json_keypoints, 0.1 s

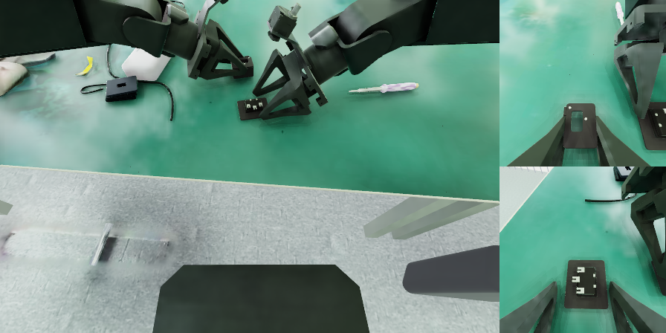R 505 4 19, -15 79 -59, 98 18 -1, 54. L 595 46 27, 15 -82 -55, -98 -18 -1, 29. Base. Camera 218 25 292, 50 1 -86, 0 -100 -1
{"right": {"points": [523.1, -91.2, 89.7, 468.3, -3.1, 19.0, 541.5, 10.5, 18.3]}, "left": {"points": [576.7, 145.1, 92.8, 570.8, 41.8, 27.2, 619.1, 50.5, 27.5]}, "base": [0.0, 0.0, 0.000]}

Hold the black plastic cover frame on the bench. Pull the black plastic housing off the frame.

{"right": {"points": [522.9, -91.1, 90.7, 468.1, -2.9, 20.0, 541.1, 10.7, 19.4]}, "left": {"points": [575.4, 141.3, 87.5, 575.5, 39.7, 21.5, 608.7, 45.3, 21.5]}}
